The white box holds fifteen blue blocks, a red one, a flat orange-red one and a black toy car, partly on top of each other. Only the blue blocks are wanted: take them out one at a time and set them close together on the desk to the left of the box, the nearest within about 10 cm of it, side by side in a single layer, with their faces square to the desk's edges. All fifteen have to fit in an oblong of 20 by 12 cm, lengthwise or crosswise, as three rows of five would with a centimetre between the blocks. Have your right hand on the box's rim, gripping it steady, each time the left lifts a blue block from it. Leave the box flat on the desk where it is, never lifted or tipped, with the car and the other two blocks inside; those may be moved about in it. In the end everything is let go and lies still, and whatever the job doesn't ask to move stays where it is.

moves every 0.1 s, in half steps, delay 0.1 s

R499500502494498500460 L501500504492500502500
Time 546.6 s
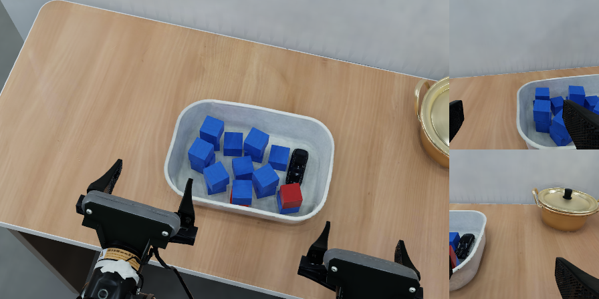C565 R552711315522536591596508473100 L477702335523521595597502476099

R497502505485496500460 L502500506484500502500
R497500511473492501460 L503498512472498503500
R494496518467488498466 L505494517464498503500
R492492525462482497479 L506494521457496503500
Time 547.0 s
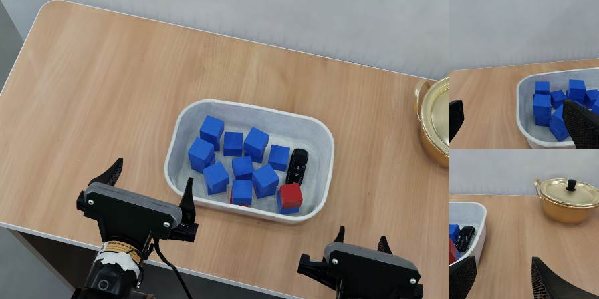C565 R552712316520545587596508474047 L477703336522532592597502477099

R491494529461478494492 L507496525453496502500
R490496532461474494500 L513498526453496502500
R486498535462472495500 L517498525451498502500
R485498539465470499500 L532498521453502502500
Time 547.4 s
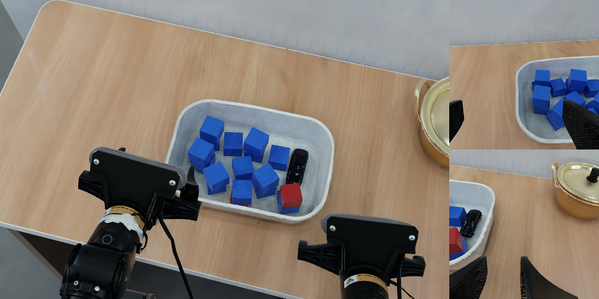C565 R550712320511564576599501485033 L478702340519555582598498478099

R486498543467468500500 L543498516453508504500
R487500547469466500500 L554500511453512504500
R486500549471462501500 L558500508454514506500
R485500553474460503500 L565500504454516508500
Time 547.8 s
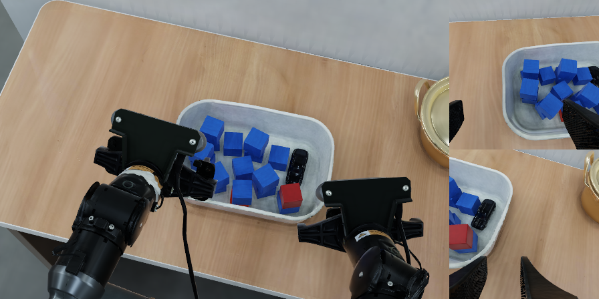C565 R548712327499578563600500502033 L485701343520574564597496474099

R485500553476458504500 L570500498453516508500
R484500558481458507500 L575500493453514510500
R482502558486456508500 L575502487454514512500
R483502562490456511500 L563502488460510512500
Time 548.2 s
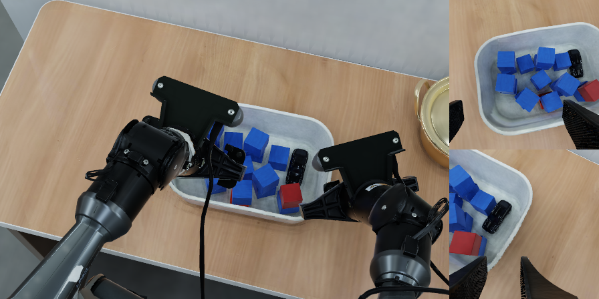C565 R545714337483585549597505525033 L495701343520589542594495466099

R484502564493454512500 L551504491462504514500
R484502566497454513500 L531502492475500508500
R486502568502454514500 L517502494486498504500
R487502569506454517500 L509500494494498500500
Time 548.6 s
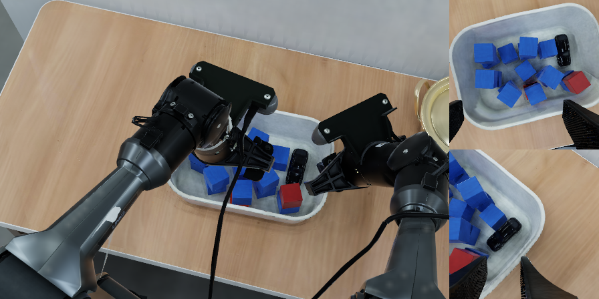C565 R543715348467586540587512547033 L502702343514596525593496463099

R488502567508456516500 L509500496
R492498548507468513500 L509500496
R494498541509474510500 L509500496
R495498538509476510500 L507500496
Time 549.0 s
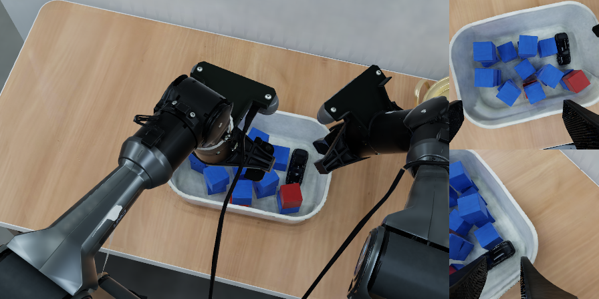C565 R541717359453581534575516565033 L502702343514596524593496464099

R495498538511478510500 L507500496
R496496534509480510500 L505500497
R497494519506486507500 L506500498
R498494517506488507500 L506500498
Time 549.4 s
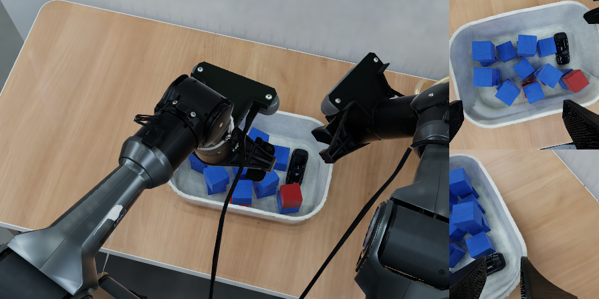C565 R540717364446578532567516573033 L502702342514596524593496464099

R498496515506490507500 L506500498
R499496519508490506500 L506500498
R497496519508490506500 L505500497
R497494519508488506500 L503500497
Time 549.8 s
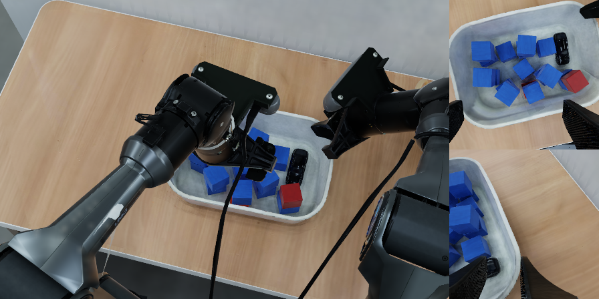C565 R540718367443576532563515576033 L503702342514596523593495464099

R498494515505490505500
R498494509503492505500
R499494504503496503500
R499492502
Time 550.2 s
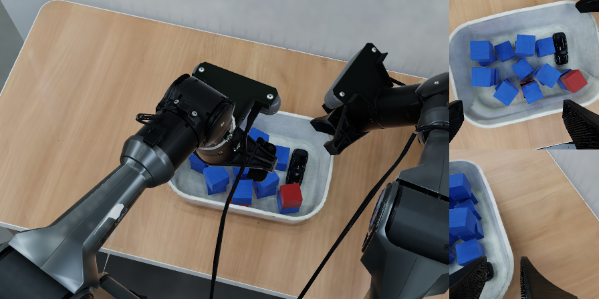C565 R540718369441574531559514579033 L503702342514596523593495464099

R501492502
R501494502
R501494502
R501492502
R501492502
R501494502
R501494502
R501494502
R501492502
R501494502
R500494500
R500494500
R500496500
R500496500
R500496500
R500496500
R498496501
R498496501
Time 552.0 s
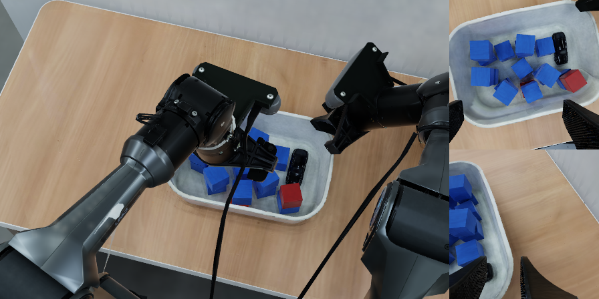C565 R540718369440574531559514580033 L503702342514596523593495464099

hold
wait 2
R497512503
R493522504
R491526504500502500500
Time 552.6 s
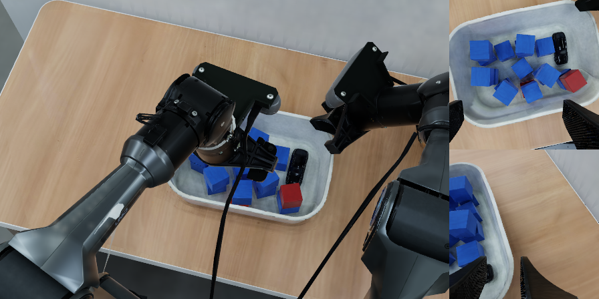C565 R539718370439573531558514580033 L503702342514596523593495464099

R490528503
R492528502
R492526500
R492526500
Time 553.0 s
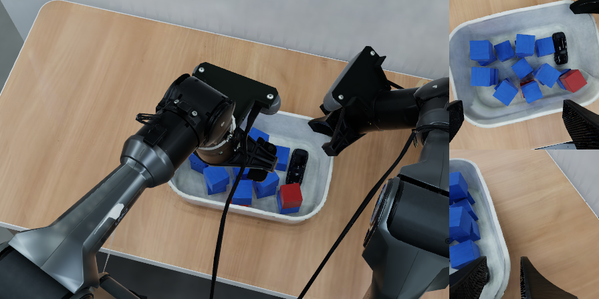C565 R539721370439573532559514579033 L503702342514596523593495464099

R494520500
R494520500
R492522500
R492520500
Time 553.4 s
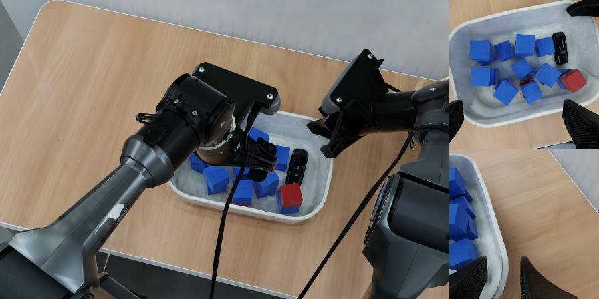C565 R539723371439573532559514579033 L503702342514596523593495464099

R493516498
R493510498
R495508497
R495508497
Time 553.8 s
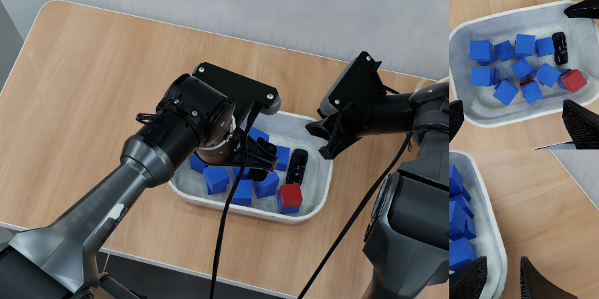C565 R539725371439573532559514579033 L503702342514596523593495464099

R495508497
R495508497
R495508497
R495508497
R495506497
R498504499
hold
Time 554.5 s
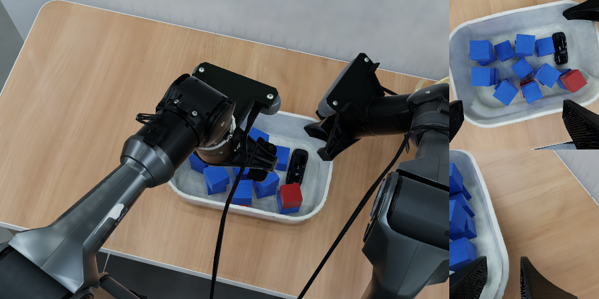C565 R538725370440573532559514579033 L503702342514596523593495464099

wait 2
R500500500500500500495
R498500501500500500495
R498500501500500500492
R500500500500500500492
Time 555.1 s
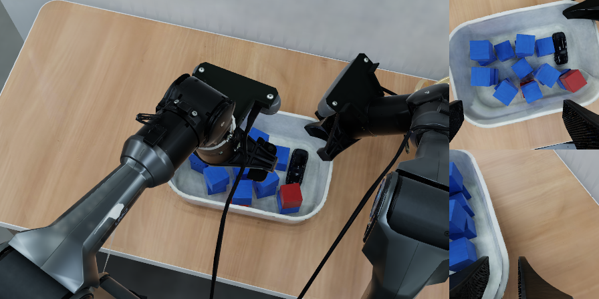C565 R538725370440573532559514579028 L503702342514596523593495464099

R500500500500500500492
R500500500500500500492
R500500500500500500492
R500500500500500500492
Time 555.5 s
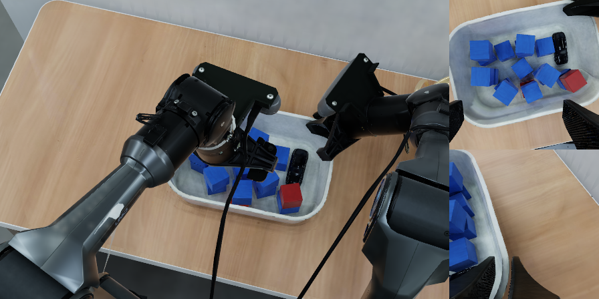C565 R538725370440573532559514579016 L503702342514596523593495464099

R500500500500500500494
R500500500500502500495
R502500501500502500495
R502502501500502500495
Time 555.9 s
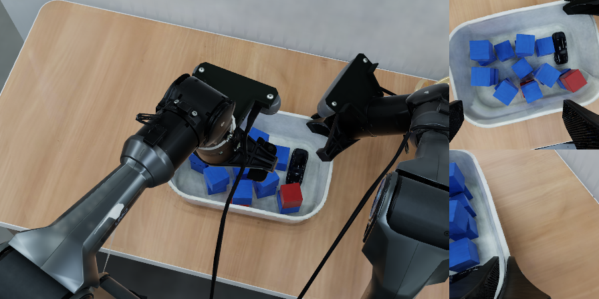C565 R538725370439573532559515579010 L503702342514596523593495464099

R502502501500502500495
R502500501500502500506
hold
hold
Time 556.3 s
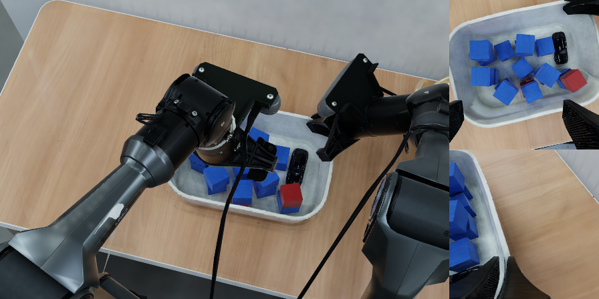C565 R538725370439573532559515579010 L503702342514596523593495464099

hold
L497504521497500503460
L492508541495500503460
L485516564492500508460
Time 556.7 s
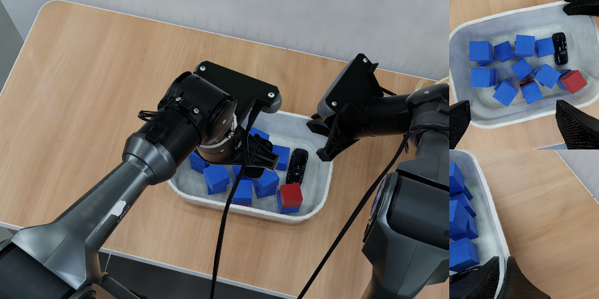C565 R538725370439573532559515579010 L503702344514597522593495465076

L480524575488500511479
L480526575487500512492
L480532567486500510500
L483536556488500509500
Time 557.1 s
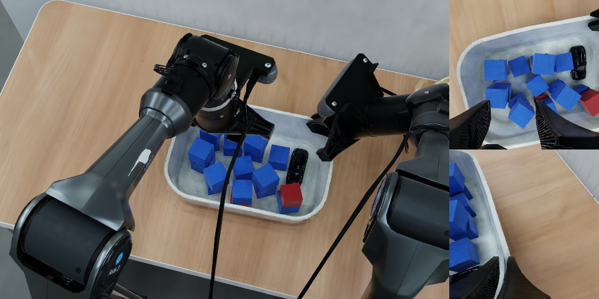C565 R538725370439573532559515579010 L501706356508598515594497467046

L487534545492500508500
L489530536493500506500
L490518525495502505500
L490518517495502505500
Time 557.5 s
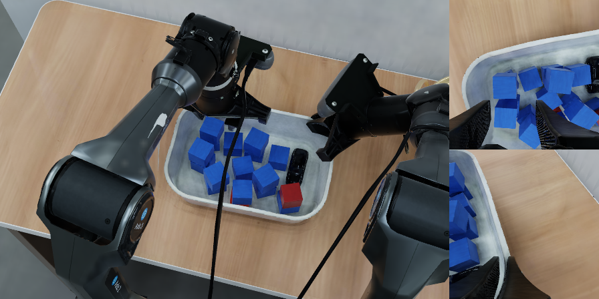C565 R538725370439573532559515579010 L500712363505599509595499468046

L488518511495502505500
L488518509495502505500
L490518509495502505500
L490516509497502505500
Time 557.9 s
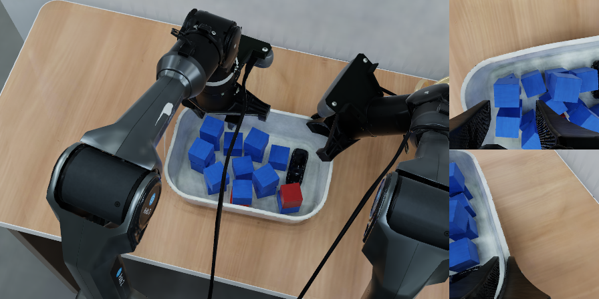C565 R538725370439573532559515579010 L500715364503600506595499468046

L490516509497502505500
L490516509497502505500
L489510507
L491504504
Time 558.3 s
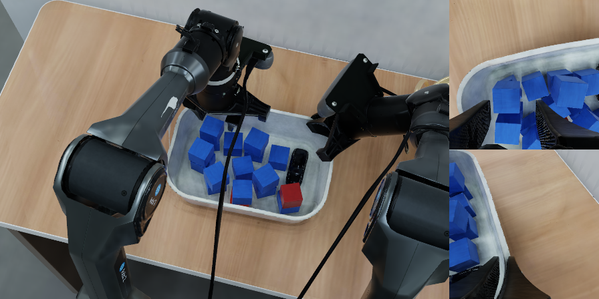C565 R538725370439573532559515579010 L500718365502600503595499469046

L491500504
L491498504
L491498504
L491498504
L491500504
L491500504
L493500504
L492500502
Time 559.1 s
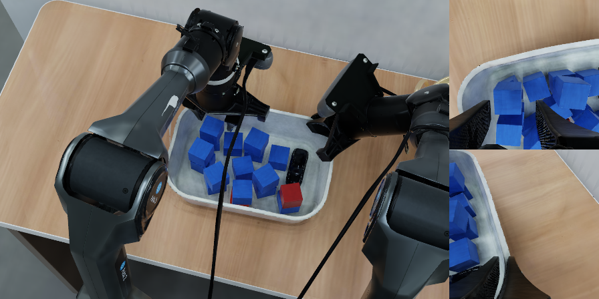C565 R538725370439573532559515579010 L499719365501600503595500468046

L492500502
L494500502
L496500501
hold
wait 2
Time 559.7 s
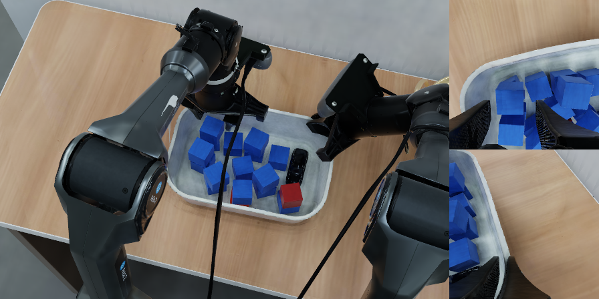C565 R538725370439573532559515579010 L499719365501600504595500468046

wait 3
L496512501496500501500
L492526500493500504500
L494540500491500504500
L498544499492500502500
L499538498
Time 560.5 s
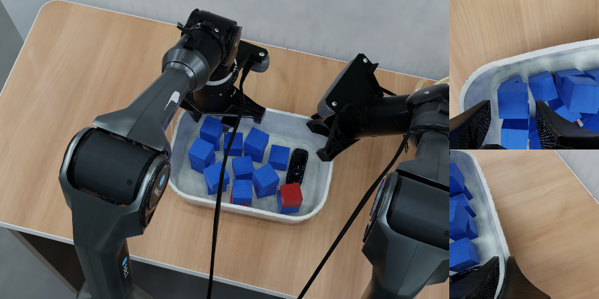C565 R538725370439573532559515579010 L497722365499600500595501468046

L500530500
L501518502
L502512501
L502508501502500499460
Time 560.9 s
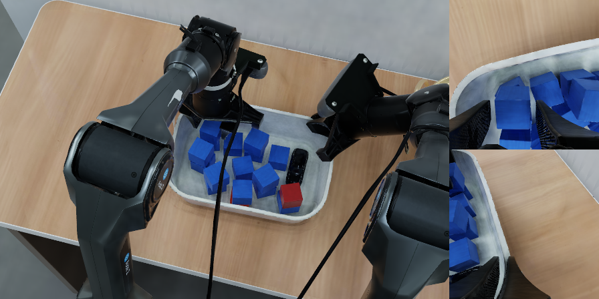C565 R538725370439573532559515579010 L497726365498600498594501467046

L502506499500500500460
L502506499500498500469
L502506499500498500472
L502506499500498500472
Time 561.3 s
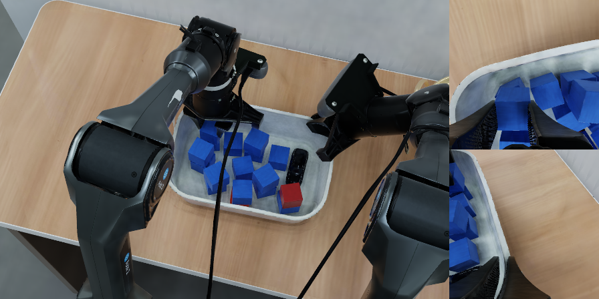C565 R538725370439573532559515579010 L497726365498600499594501467029

L502506499500500500472
L500484500505498497490
L499462502509498496490
L484442508513496495490
L469430514515494494490
L446438524515492496490
L433450530514492496490
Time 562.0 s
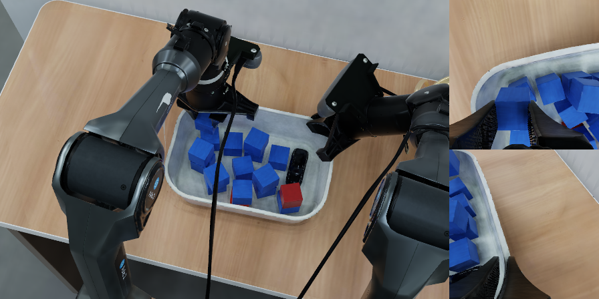C565 R538725370439573532559515579010 L494719368501600505595501470029

L433464530510494499490
L429476531506494500490
L426484532504492501490
L427490531504492501490
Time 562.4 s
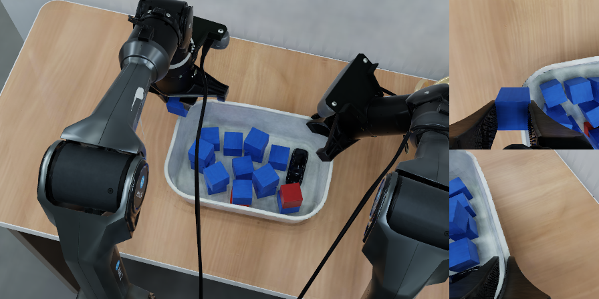C565 R538725370439573532559515579010 L482715373501600510597502474029

L427508531501492502490
L427526531494492502490
L441530526494494502490
L456542520492494500490
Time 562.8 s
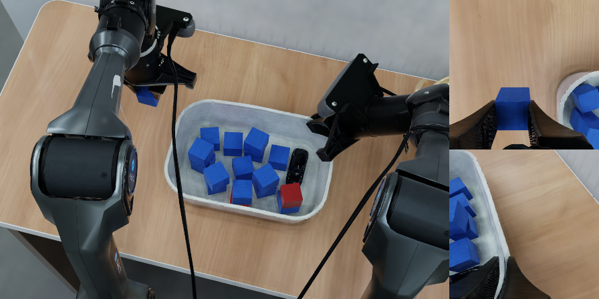C565 R538725370439573532559515579010 L470716378500600509598502479029

L467548515494494500490
L477550514496496499490
L483540515498496501490
L490536509498498501490
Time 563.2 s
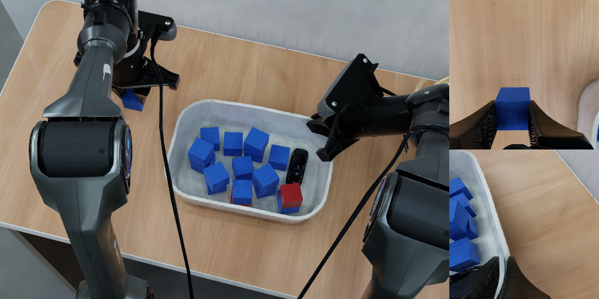C565 R538725370439573532559515579010 L464723379499600504598501482029

L497534505496500499490
L499530502496500499490
L501526502
L501524502498500499490
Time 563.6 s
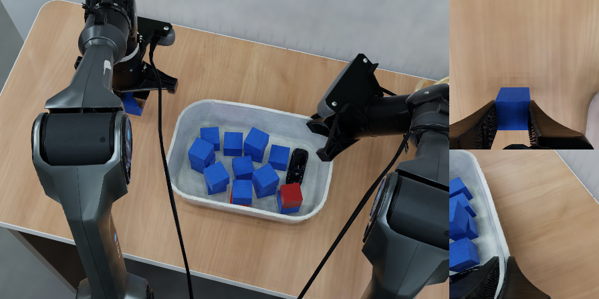C565 R538725370439573532559515579010 L463728380499600501598501482029

L501522502498498499490
L501522502496498499490
L501522502
L501516502
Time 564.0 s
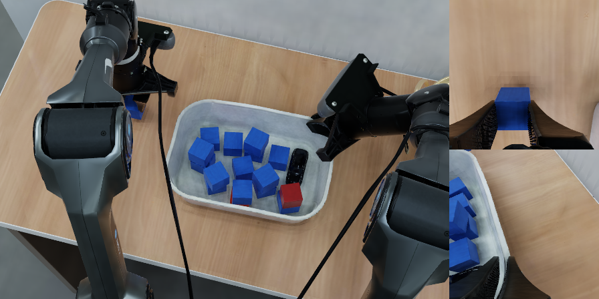C565 R538725370439573532559515579010 L463732380499600498598500482029

L501508504
L501504504
L501504502
L501504502
L501504502
L502504501
L502504501
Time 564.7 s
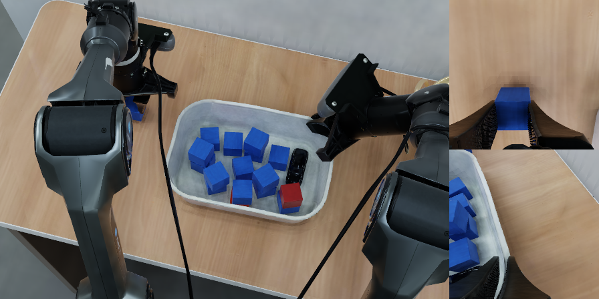C565 R538725370439573532559515579010 L463733380499600498598500482029

hold
hold
hold
hold
hold
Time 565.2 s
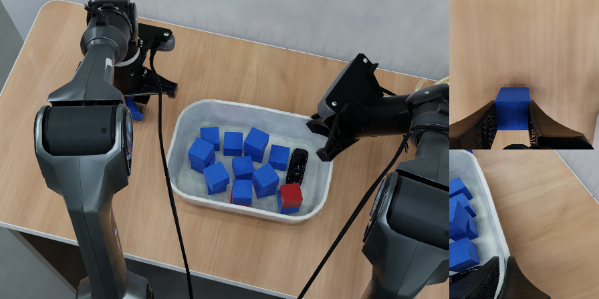C565 R538725370439573532559515579010 L463733380499600499598500482029

hold
hold
L501510498
L501522496
L501518498500500500514
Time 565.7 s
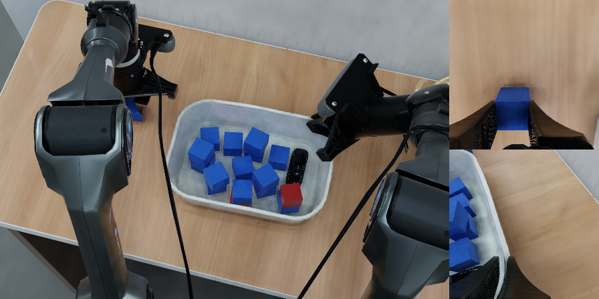C565 R538725370439573532559515579010 L463734380499600499598500482029

L502510499500500500509
L500506500500500500507
hold
hold
